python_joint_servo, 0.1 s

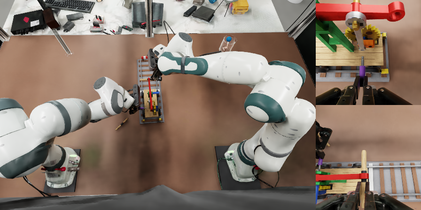R joints 58 18 -13 -113 37 142 -75, 435 -10 205, -2 42 -91, 100 5 0, 9. L joints 50 -20 -111 -142 -79 153 94, 282 85 110, 3 -41 -91, -100 -6 0, 10. Camera -154 -9 1117, 41 -2 -91, -3 -100 2
right.servo_j([1.011, 0.310, -0.235, -1.966, 0.646, 2.472, -1.313])
right.gripper.move(0.009)
left.servo_j([0.876, -0.356, -1.931, -2.483, -1.386, 2.662, 1.637])
left.gripper.move(0.010)

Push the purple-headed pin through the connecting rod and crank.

right.gripper.move(0.000)
left.servo_j([0.889, -0.364, -1.943, -2.476, -1.401, 2.657, 1.648])
left.gripper.move(0.000)
